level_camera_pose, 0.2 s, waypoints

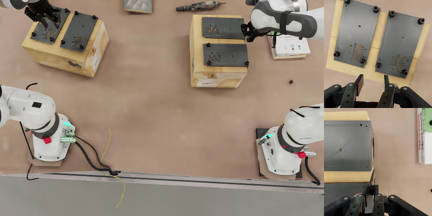R 407 989 674, 0 100 -1, 100 0 0, 15. L -452 911 681, 0 100 0, 100 0 -3, 44. Camera 1205, 1 94 33, 100 -1 0
R602747419500600499600500500015 L387728420500600500600500497044

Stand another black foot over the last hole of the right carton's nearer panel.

R600749416500600499600500497000
